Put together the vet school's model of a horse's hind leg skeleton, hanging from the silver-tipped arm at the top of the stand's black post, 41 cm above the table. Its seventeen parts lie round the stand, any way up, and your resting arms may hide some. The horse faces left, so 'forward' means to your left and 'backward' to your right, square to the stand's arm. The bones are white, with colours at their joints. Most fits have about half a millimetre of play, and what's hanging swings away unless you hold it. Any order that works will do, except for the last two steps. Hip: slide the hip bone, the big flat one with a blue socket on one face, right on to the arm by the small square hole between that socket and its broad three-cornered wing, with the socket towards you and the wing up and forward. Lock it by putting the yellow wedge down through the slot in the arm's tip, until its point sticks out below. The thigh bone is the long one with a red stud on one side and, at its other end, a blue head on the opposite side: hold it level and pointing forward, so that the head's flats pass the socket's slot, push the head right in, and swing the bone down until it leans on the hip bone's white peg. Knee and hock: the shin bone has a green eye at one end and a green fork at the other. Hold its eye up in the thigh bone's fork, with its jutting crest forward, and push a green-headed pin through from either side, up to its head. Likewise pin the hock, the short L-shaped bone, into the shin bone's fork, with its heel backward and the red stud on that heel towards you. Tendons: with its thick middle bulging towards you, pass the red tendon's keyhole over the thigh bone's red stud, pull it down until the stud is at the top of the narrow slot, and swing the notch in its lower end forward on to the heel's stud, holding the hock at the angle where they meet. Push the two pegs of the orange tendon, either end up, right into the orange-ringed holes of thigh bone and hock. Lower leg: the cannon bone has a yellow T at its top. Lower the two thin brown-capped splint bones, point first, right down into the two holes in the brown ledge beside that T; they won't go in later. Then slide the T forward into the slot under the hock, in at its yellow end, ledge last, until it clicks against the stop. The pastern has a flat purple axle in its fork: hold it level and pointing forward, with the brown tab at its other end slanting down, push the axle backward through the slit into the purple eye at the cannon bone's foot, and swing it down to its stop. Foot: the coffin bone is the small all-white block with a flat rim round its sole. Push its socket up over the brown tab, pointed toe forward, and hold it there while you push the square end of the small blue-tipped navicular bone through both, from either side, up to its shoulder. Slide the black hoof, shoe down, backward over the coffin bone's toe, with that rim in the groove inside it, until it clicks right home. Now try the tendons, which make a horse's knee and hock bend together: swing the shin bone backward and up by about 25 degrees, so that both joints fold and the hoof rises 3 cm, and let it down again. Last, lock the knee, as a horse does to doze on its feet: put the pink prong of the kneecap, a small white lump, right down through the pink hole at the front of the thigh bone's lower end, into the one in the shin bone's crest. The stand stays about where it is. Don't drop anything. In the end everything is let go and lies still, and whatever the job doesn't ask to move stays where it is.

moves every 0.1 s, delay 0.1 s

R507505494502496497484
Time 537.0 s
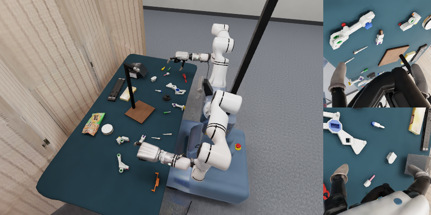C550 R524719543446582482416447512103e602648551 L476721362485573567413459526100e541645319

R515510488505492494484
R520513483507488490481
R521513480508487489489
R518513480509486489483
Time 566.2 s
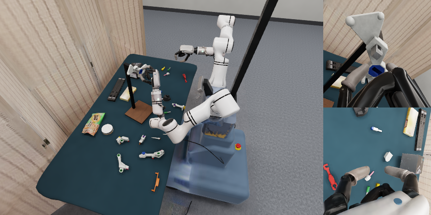C550 R531704541446582482416447512027e608634549 L470665457426513566542433561028e511673362

hold
R493509511501502496500 L506501485501499495500
R486518521501504492500 L512501469502497489500
R480524531502507489500 L514503454503496484500
R477528535502508488500 L514505449504496481500
R476530537502508487500 L512506448504495480500
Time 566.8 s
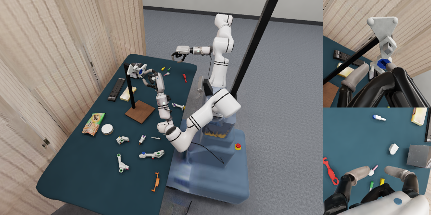C550 R527711549453587486412455516027e604633550 L475665447426521564532427560028e514672352

R476530537502508487500 L510506450504495480500
R476529537502508487500 L508508452504495480500
R475530536501508487500 L507509453505495481500
R475530535501508487500 L505511455505495481500
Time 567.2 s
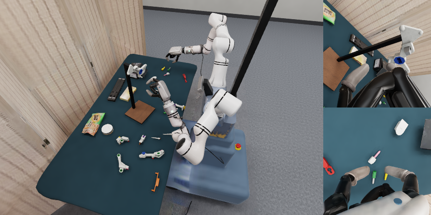C550 R518723564469595493408472525027e595633551 L480667427431537562506418557028e525668335

R475530534501508487500 L504513457504495481500
R475531534501508487500 L502515458504495481500
R474531534501508487500 L501516458504495481500
R478528529500507489500 L500518459504495481500
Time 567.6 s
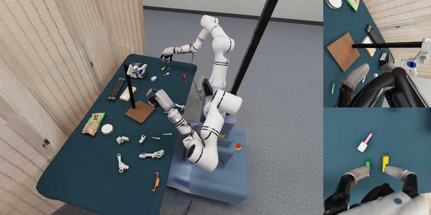C550 R507737582489599499408490537027e580638551 L482673409441552562477416549028e536659324

R481524523500506491500 L500520460504495481500
R490522511500503494500 L499522460503495481500
R496521500 L499523460503495481500
R501522498 L499525460503495482500
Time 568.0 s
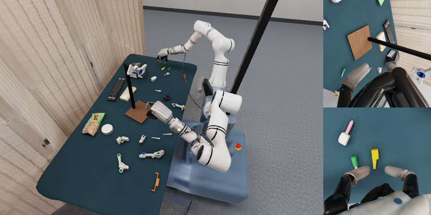C550 R501746590499600501410499543027e571645548 L482682393454563563452423542028e542649319

R501522499 L499527460503495482500
R501513499 L499529460502495482500
R501505498 L499530460502495481500
L501531459502495481500
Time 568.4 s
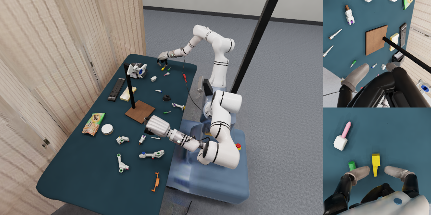C550 R501753589500600500410500543027e570651548 L482692378469569565430437534028e545638317

L501531457502495482500
L501525465501496486500
L501519473500497489500
L501512484501499493500
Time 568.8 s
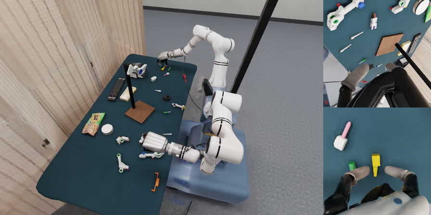C550 R501753589500600500410500543027e570651548 L483703364482572567415454527028e546632318

L500509488500499496500
L500504495
L500501498
hold
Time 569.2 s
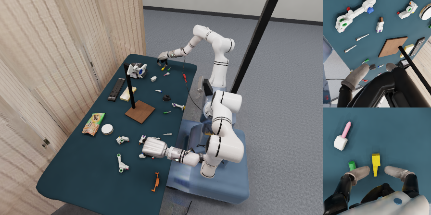C550 R501753589500600500410500543027e570651548 L484706360485573567413459525028e545630318

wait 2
R500507500
R500513500
R500518497
R500519497
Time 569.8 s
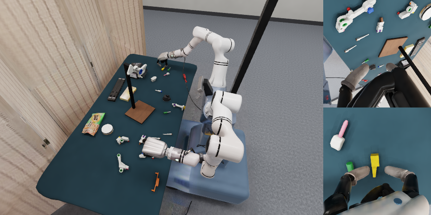C550 R501755590500600501410499543027e570654547 L484706360485573567413459525028e545630318

R500518498
R501518498
R501511497500500500491
R501505497500500499491
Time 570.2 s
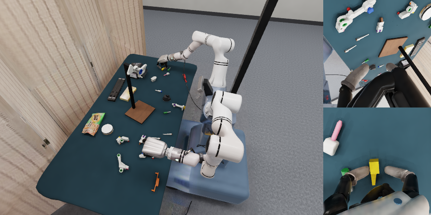C550 R501761590500600501410500543027e569660545 L484706360485573567413459525028e545630318

hold
hold
hold
hold
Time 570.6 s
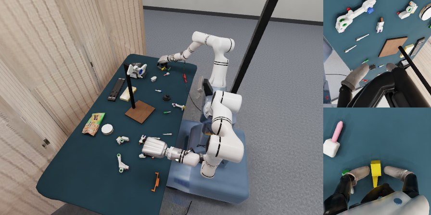C550 R501762589500600500410500544026e569661545 L484706360485573567413459525028e545630318

hold
R500501500
R500502500
R500502500500500500478
R500502498500500500478
R500501499500500500490
R500501498499500500490
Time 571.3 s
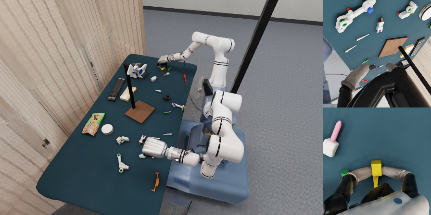C550 R501762590500600501410500544015e569661545 L484706360485573567413459525028e545630318

R500501498499500500490
R500495499
R501489499
R499471502
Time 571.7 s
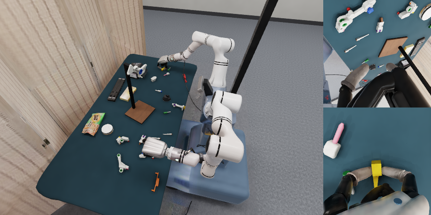C550 R501762589501600500410501543015e569659545 L484706360485573567413459525028e545630318

R499456504
R497467505
R498486505
R501500500
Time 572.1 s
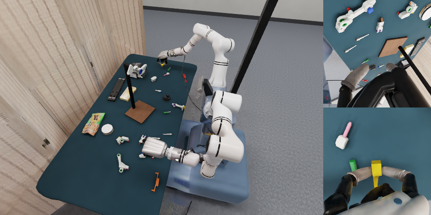C550 R501750589500600500410500544015e570648548 L484706360485573567413459525028e545630318

hold
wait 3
R497498484500496499490
R494498468499492498490
R490497451498489498490
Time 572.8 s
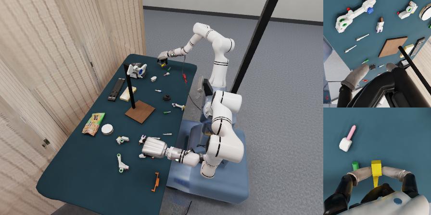C550 R501750585502600500408502540015e569647548 L484706360485573567413459525028e545630318

R490496446498487498490
R491496442498486498490
R492496444499486498490
R493497442499486498490
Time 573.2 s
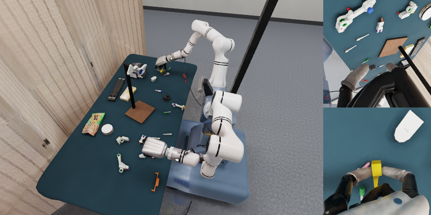C550 R498750562506600498403506522015e566641547 L484706360485573567413459525028e545630318

R494497442499486498490
R496497442498486499490
R497497442498486499490
R498497442499485499490
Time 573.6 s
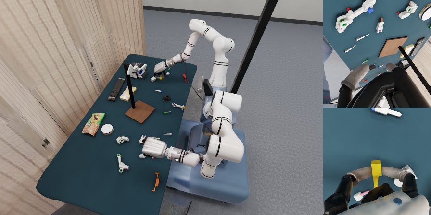C550 R496749539509600498400509502015e560638544 L484706360485573567413459525028e545630318

R498498440499485499490
R499499440499485500490
R500499439499485500490
R502500439499484500490
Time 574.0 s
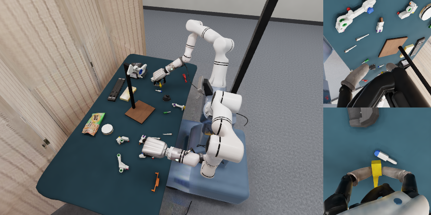C550 R496748515510600499402509480015e554638540 L484706360485573567413459525028e545630318

R502500439499484500490
R503501440499484501490
R504501439499483501490
R506501439499482501490
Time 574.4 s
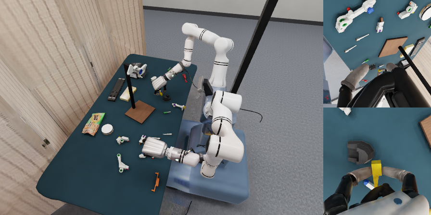C550 R496748494509600500408509461015e547640534 L484706360485573567413459525028e545630318

R506501438499482502490
R508503438498482502490
R510503438498481502490
R512505440499480503490
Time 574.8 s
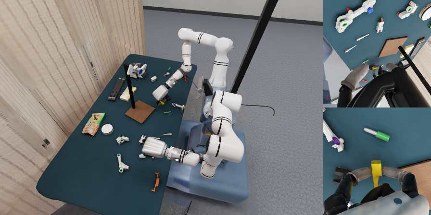C550 R500749467506600501422506437015e539645525 L484706360485573567413459525028e545630318

R513505441499480504490
R514506449498482504490
R513505457498485503490
R508513477499491501490
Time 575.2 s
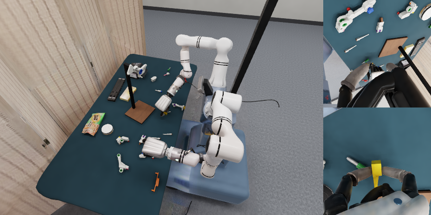C550 R504751446501600500441501420015e535650516 L484706360485573567413459525028e545630318

R503519490500497501490
R500518500
R502512499
R500505500
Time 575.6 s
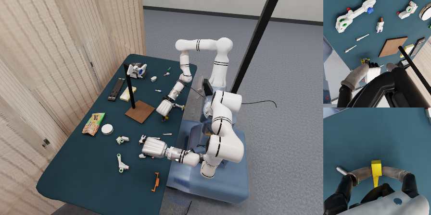C550 R505757442500600500445500417015e534656514 L484706360485573567413459525028e545630318

R502502499
hold
hold
R501505499
R500508499
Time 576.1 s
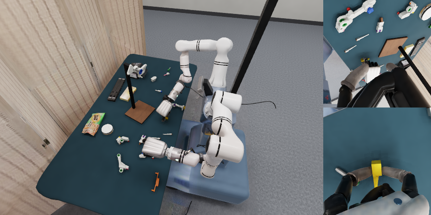C550 R505758442500600500445500417015e535657513 L484706360485573567413459525028e545630318

R500509500
R501508500
R501506500
R501505500
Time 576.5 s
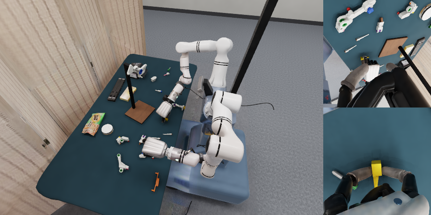C550 R505760442500600500444500417015e535660513 L484706360485573567413459525028e545630318

R501504500
R501505500
R501505500
R501503500
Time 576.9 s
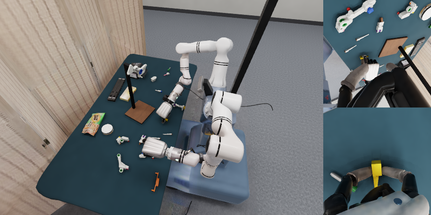C550 R505762442500600500444500417015e536661513 L484706360485573567413459525029e545630318

R501501500
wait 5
R501501500500500500519
R501501500500500500519
R501501500500500499514
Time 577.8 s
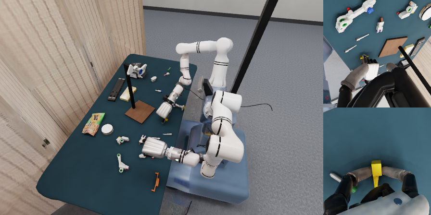C550 R505762442500600500445500417017e536662513 L484706360485573567413459525029e545630318

R499500500500500500505
hold
hold
R499493500
R499487500
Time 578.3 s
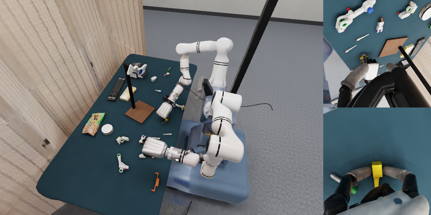C550 R506762442500600500445500417020e536661513 L484706360485573567413459525029e545630318

R498475499
R496467499
R496477499
R496491501
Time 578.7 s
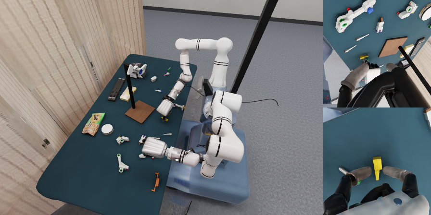C550 R506755442501600500445501417020e534655514 L484706360485573567413459525029e545630318

R498498500
R498498500
R498498500
R498498500
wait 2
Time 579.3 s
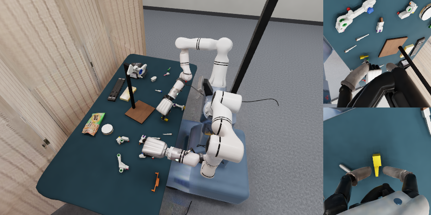C550 R506753442500600500445500417021e534653515 L484706360485573567413459525029e545630318

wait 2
R504493515498504502500
R508486530496509504500
R511481545495513505500
R512477551493515506500
R512476554493516506500
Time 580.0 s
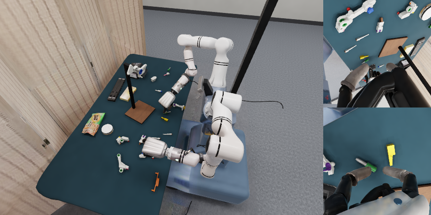C550 R509746454494600494435492425021e541652526 L484706360485573567413459525029e545630318

R513476554493516506500
R514475553493515506500
R515476554493515506500
R515476553494515507500
